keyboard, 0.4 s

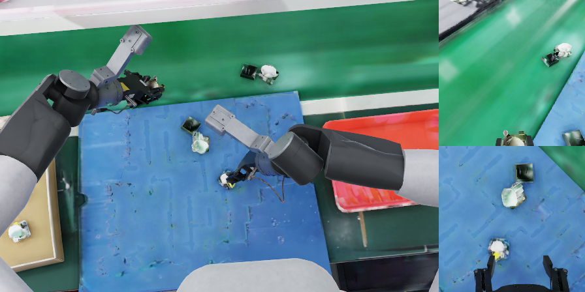R 49 1003 287, -29 93 23, 62 0 78, 70. L -156 1007 473, 45 77 45, 71 -1 -70, 37. Camera 1085, 0 95 31, 100 0 0

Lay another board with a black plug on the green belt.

R> a5 f2 s17 l1 L> f7 w23 q1 x37
